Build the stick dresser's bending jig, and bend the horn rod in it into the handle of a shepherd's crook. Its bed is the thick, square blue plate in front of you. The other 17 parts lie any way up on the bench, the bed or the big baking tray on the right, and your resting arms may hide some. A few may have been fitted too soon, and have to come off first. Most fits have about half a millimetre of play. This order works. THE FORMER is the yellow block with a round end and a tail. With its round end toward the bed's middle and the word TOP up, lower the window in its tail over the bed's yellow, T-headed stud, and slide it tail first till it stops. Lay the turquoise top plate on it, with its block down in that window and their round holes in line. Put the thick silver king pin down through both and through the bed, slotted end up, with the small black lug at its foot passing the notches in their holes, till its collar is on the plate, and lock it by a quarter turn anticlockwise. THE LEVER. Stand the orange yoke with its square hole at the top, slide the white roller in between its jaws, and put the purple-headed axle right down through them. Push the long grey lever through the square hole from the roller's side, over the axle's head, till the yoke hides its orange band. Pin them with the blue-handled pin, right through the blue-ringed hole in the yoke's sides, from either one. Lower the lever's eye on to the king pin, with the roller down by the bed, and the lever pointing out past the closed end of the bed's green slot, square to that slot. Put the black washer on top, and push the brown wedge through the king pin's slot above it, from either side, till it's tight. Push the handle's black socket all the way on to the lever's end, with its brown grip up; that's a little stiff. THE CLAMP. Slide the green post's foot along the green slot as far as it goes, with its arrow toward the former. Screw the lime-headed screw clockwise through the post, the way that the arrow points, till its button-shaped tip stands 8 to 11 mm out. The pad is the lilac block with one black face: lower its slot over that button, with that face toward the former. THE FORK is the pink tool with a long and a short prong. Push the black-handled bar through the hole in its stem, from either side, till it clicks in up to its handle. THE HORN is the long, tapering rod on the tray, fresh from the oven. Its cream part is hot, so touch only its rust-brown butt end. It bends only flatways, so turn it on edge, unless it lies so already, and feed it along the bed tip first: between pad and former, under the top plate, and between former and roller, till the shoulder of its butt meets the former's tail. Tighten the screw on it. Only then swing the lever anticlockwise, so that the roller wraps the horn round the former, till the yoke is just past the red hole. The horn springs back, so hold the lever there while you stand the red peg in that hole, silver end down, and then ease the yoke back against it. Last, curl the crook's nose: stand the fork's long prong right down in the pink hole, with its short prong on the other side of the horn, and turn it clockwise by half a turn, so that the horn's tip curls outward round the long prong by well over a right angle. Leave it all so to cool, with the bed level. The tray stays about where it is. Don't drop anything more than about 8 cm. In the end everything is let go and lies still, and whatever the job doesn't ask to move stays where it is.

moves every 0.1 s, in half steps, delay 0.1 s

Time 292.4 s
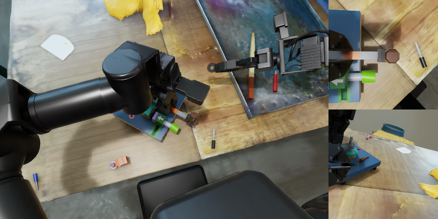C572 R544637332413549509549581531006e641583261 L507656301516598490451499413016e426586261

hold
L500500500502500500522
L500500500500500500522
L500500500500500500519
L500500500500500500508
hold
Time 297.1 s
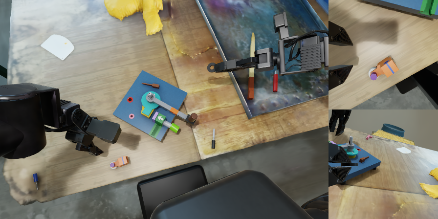C572 R544637332413549509549581531006e641583261 L445665266513597482476485404037e408542223

L499508451507468471500e474498426
L510504455507468471500e478502429
L520500466507468471500e479508433
L529496474509468469500e480512436
L533490481509468469500e484514439
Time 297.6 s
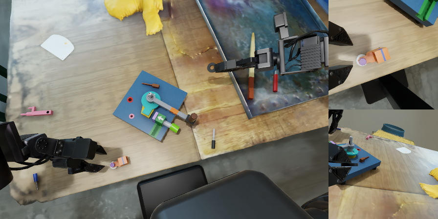C572 R544637332413549509549581531006e641583261 L449666256542591496501495400037e403542207

L536486488509470469500e486514445
L536484496511472472500e487516452
L531484499508474475500e490516457
L528482502507476477500e491516461
L525482506506480481500e493514468
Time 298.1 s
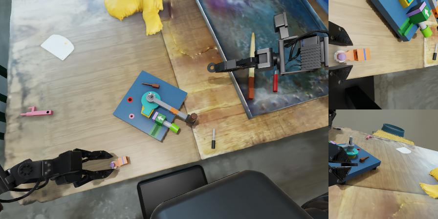C572 R544637332413549509549581531006e641583261 L457663254561578515524499403037e400546195

L521486505506484485500e494512474
L515488506505488489500e496510483
L509492504504492493500e498506489
L503496503e499502496
hold
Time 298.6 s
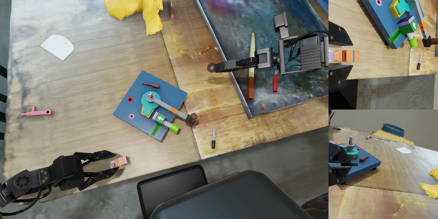C572 R544637332413549509549581531006e641583261 L460660255566571523533500406037e399548191

hold
hold
hold
L506506501500500500515
L512510503500500500515
L516512502500502500512
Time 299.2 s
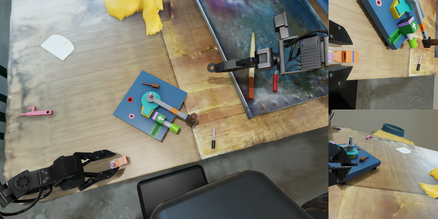C572 R544637332413549509549581531006e641583261 L461661256566572524534500406047e398549191

L514514503500502500505
L514514503
L514512503
L510508500
L510508500
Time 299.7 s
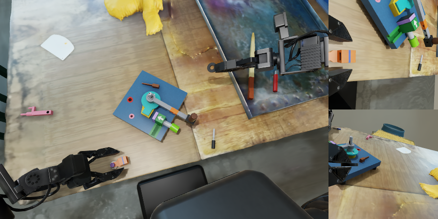C572 R544637332413549509549581531006e641583261 L464664256566572523533500406051e396553192

L510510502
L510508502
L508506500
L508508500
L508508502
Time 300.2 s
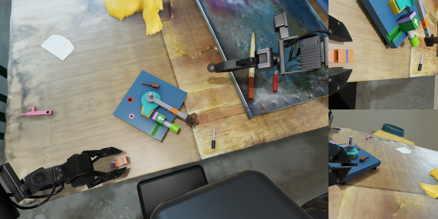C572 R544637332413549509549581531006e641583261 L465666257566572523533500406052e395556192

L508506502
L508504502
L506506499
L506506499
L506504501
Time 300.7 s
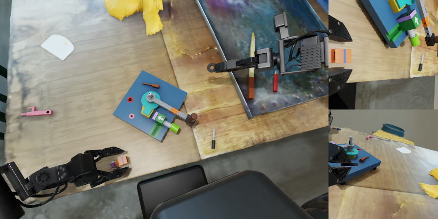C572 R544637332413549509549581531006e641583261 L467667257566572523533500406052e394558193

L506504501
L504504501
L502502499
L502502500
L504504501
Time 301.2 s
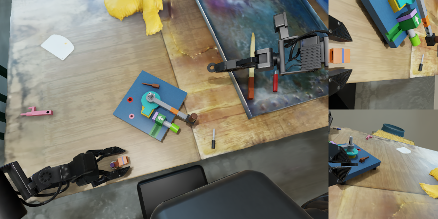C572 R544637332413549509549581531006e641583261 L468668258566572523533500406052e394560193

L504504501
L506504499
L504504499
L504504499
L504504501
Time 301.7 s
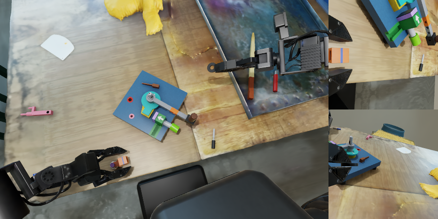C572 R544637332413549509549581531006e641583261 L469669258566572523533500406052e393561193

L504504501
hold
hold
hold
hold
L500500500498500500460
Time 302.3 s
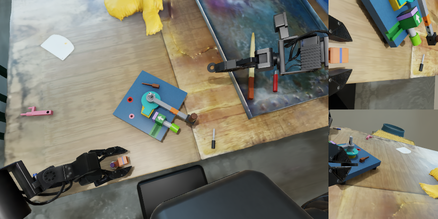C572 R544637332413549509549581531006e641583261 L469669258566572523533500406052e393562193

L500500500499500498460
L500500500500500498460
L498502500500500500475
L498502500500500500475
L498502500498500500475
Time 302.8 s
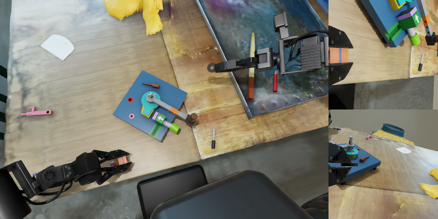C572 R544637332413549509549581531006e641583261 L469669258567571523533500405026e393562193

hold
hold
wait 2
L498494500
L498484500
L502468500
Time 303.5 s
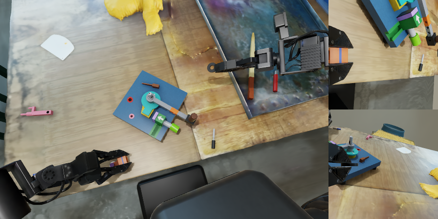C572 R544637332413549509549581531006e641583261 L469669258566571522533499406026e394560193

L504458501
L501454502
L500454502
L501470502
L501486502
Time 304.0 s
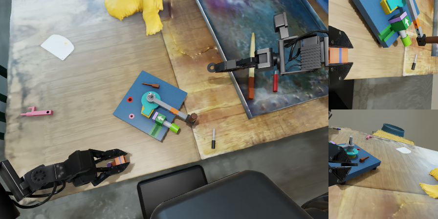C572 R544637332413549509549581531006e641583261 L469660258566571522533499406026e397552192

L504494501
L502496500
L502496500
L503496503
hold
hold
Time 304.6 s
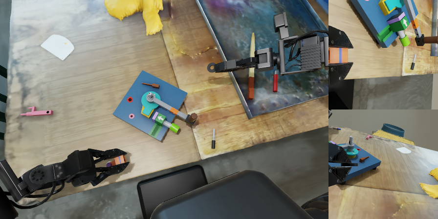C572 R544637332413549509549581531006e641583261 L469659258567571522533499406026e397551192

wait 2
R500502502e500500500
R496506507504500501495e500500502
R492512515508502500495e500498502
R488516518513502499495e499496504
R485518519516500500495e497496503
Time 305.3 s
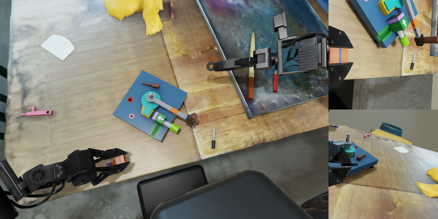C572 R543640335414548513550579535006e641583262 L469659258567571522533499405026e397551192

R483518521520498501495e497494505
R479516518524498502495e497492505
R478510513526496502495e497490503
R478504507528492502495e497490503
R475496500530490503495e497488503
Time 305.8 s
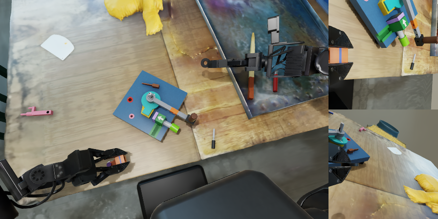C572 R539643340412543522548570553006e641581262 L469659258567571522533499405026e397551192

R476492490532488505495e500486500
R476486480531486507495e500486498
R479482475529486507495e501486496
R481478469527486508495e501486496
R481476465523486507495e501488496
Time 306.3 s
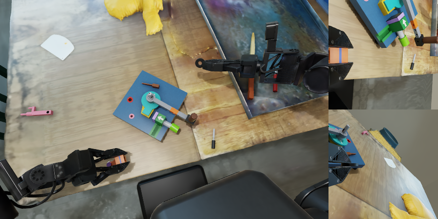C572 R533639336407531522536554576006e641578262 L469659258567571522533499405026e397551192

R486480464519486506495e501490494
R489480467517488506495e501492496
R494486474511492505495e501492496
R494490482507494504495e500494498
R497496493e500498500
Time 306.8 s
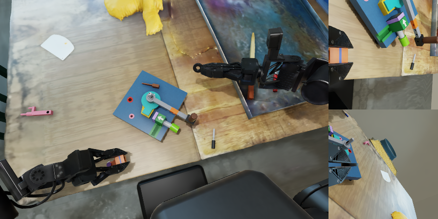C572 R531635329404524517527545585006e641576261 L469659258567571522533499405026e397551192

hold
hold
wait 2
R500500502e500500500
R502506509505500495495e500498502
R508514518511502490495e497494505
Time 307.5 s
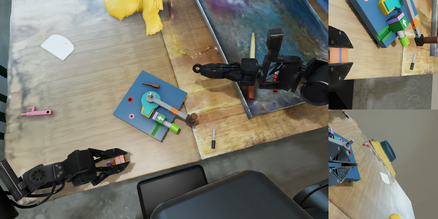C572 R531635329405525517527544586006e641576262 L469659258567571522533499405026e397551192

R512516529516504485495e494492509
R514522536521504482495e493492511
R516520547525504479495e490490516
R518522556530502476495e487488520
R518518562535502473495e484488523
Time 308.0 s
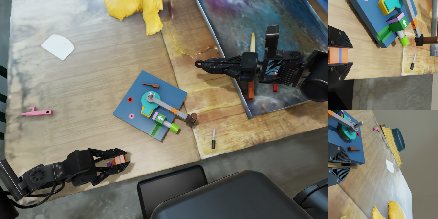C572 R535640339410536526534519592006e638574265 L469659258567571522533499405026e397551192

R517514568539502472495e482488523
R512504571543500473495e480488526
R506496571547498476495e477490529
R498490569551496477495e474492531
R488482567553494477495e472492532
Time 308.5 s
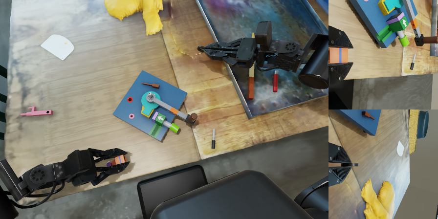C572 R537641357420542542533472590006e633571272 L469659258567571522533499405026e397551192

R478474561554490480495e469494536
R466466550555486484495e465496535
R454464539555482486495e463500536
R443462524554480488495e461504536
R432462509553476494495e461506536
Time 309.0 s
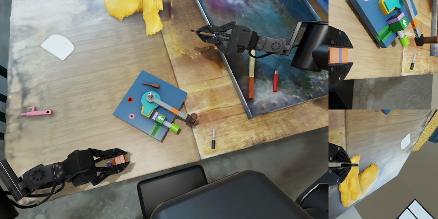C572 R528632368419530550514427567006e624570280 L469659258567571522533499405026e397551192

R424466491550472497495e456510537
R423474478548468499495e454514537
R420480463543466502495e455516535
R425488452538466503495e453520532
R426496438536462504495e454522530
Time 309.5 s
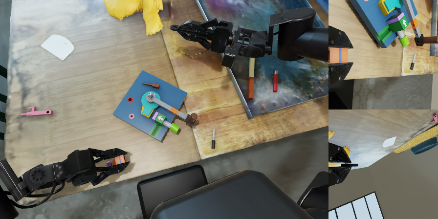C572 R508625360406512533499405531006e614573289 L469659258567571522533499405026e397551192

R434502431531462507495e452524528
R441510427525462506495e453526526
R450518423521462505495e456528523
R458518426519464508495e456530521
R466524426515466508495e457530517
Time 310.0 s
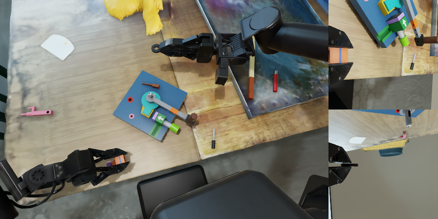C572 R494627340400502499498400506006e602579295 L469659258567571522533499405026e397551192

R473528430511468505495e459530515
R481528434507470504495e460530511
R485526441505472505495e463530510
R490526446503474505495e463528508
R492524453501478502495e468526507
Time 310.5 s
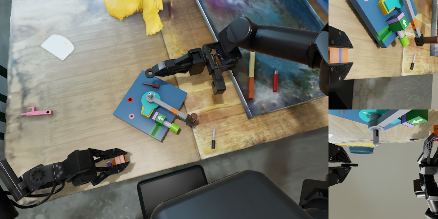C572 R490634323404499472501400499006e593586298 L469659258567571522533499405026e397551192

R495522460500482502495e472522504
R497518469500484502495e475520502
R498518473500486502495e479518501
R498510481500490502495e484516500
R499508485500494500495e490510500
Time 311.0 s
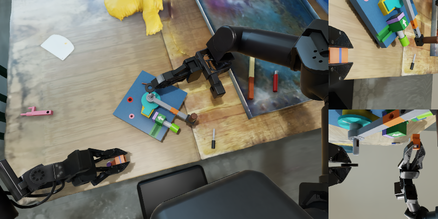C572 R490640315409499458501400499006e588590299 L469659258567571522533499405026e397551192

R497502493e494506501
R499500496e496504501
hold
hold
hold
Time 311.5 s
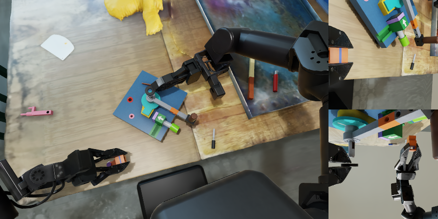C572 R490640314409499458502400498006e587591299 L469659258567571522533499405026e397551192

hold
R500502500
R498504500
R499506498
R499506498
R500504498
R500504498
R500506498
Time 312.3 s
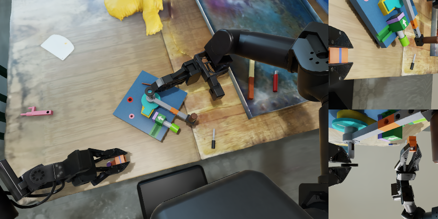C572 R490641314409499458502400498006e587591299 L469659258567571522533499405026e397551192

R500506498
R500506498
R501508496
R501508496
R501508496
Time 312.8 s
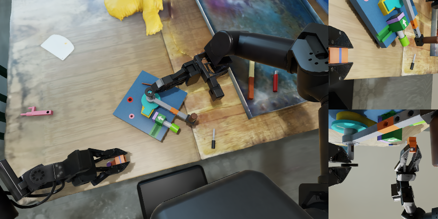C572 R490642313409499458502400499006e587592299 L469659258567571522533499405026e397551192

R500504498
hold
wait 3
R500500500501500502495
R500502500
R500502498
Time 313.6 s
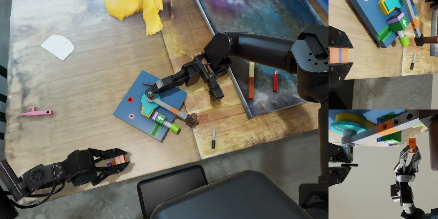C572 R490643313409499458503400498006e587592298 L469659258567571522533499405026e397551192

R500502500
R500504500
R500506502
R500504502
R500504502
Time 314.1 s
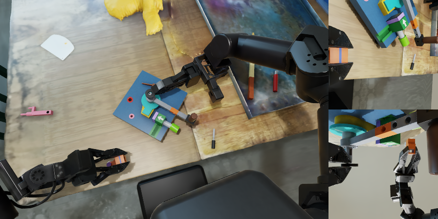C572 R490643313409498458503400498006e587593298 L469659258567571522533499405026e397551192

R500504502
R500506502
R500506502
R500506502
R500504502
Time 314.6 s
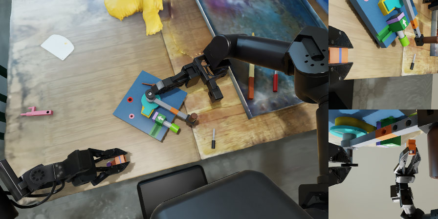C572 R490644313409498458503400498006e587594298 L469659258567571522533499405026e397551192

R500506500
R500506500
R500508500
R500508500
R500508500
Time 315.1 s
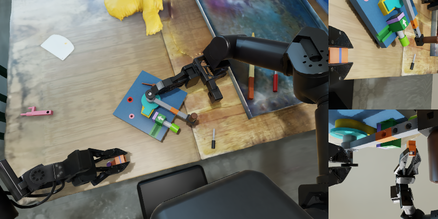C572 R490645313409498458503400498006e586594298 L469659258567571522533499405026e397551192

R500506500
R500506500
R500506500
R500506500
R500508500
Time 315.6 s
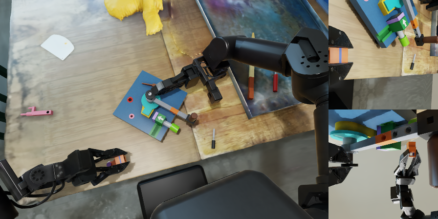C572 R490646313409498458503400498006e586595298 L469659258567571522533499405026e397551192

R500508500
R500506500
R500506500
R500506500
R500506500
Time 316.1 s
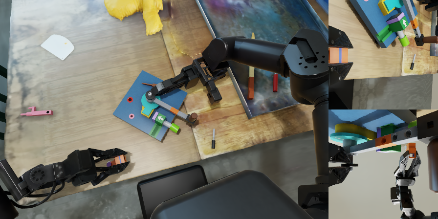C572 R490647313409498458503400498006e585596298 L469659258567571522533499405026e397551192

R500506500
R500508500
R500506500
R500506500
R500506500
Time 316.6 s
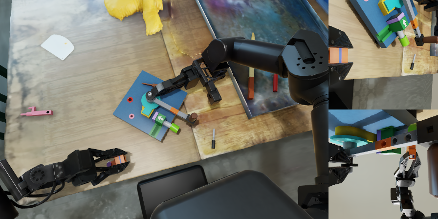C572 R490648313409498458503400498006e585596298 L469659258567571522533499405026e397551192

R500508500
R500508500
R500508500
R500506500
hold
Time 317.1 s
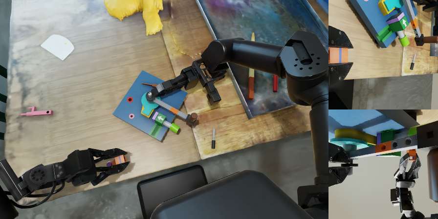C572 R490649313409498458503400498006e584597298 L469659258567571522533499405026e397551192

hold
hold
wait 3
R500502500500500498514
R500502500500500498506
hold
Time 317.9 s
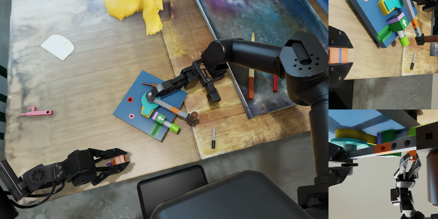C572 R489649313409498458504400498011e584597298 L469659258567571522533499405026e397551192

R502506499
R502504499
R502504499
R508504502
R514504503
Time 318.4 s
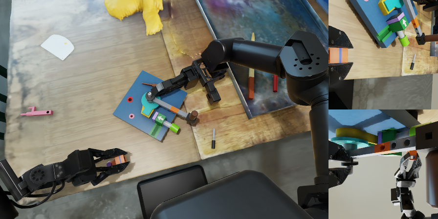C572 R490649313409498458503400498011e584597298 L469659258567571522533499405026e397551192

R517504506
R515502508
R512496509
R510492509
R510492509
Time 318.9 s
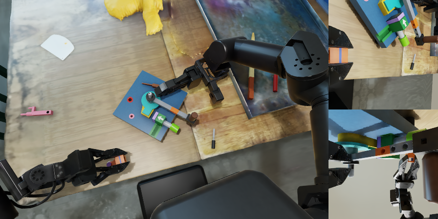C572 R493650314410499457502400498011e585597298 L469659258567571522533499405026e397551192

R510492509
R509492506
R509492506
R507492506
R505492505
